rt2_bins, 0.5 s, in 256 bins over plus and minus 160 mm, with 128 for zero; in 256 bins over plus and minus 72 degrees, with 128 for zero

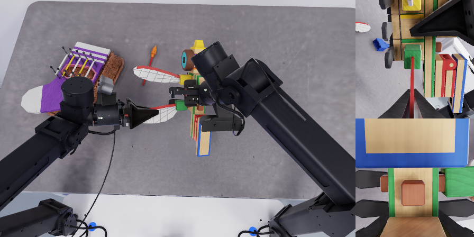R 312 -55 230, 39 29 -88, -17 96 24, 31. L 262 53 218, 18 -96 -22, -63 -28 72, 3. Camera -12 -14 824, 39 1 -92, 3 -100 0

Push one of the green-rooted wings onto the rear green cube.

0 127 134 131 132 127 129 209 127 124 130 129 129 128 255
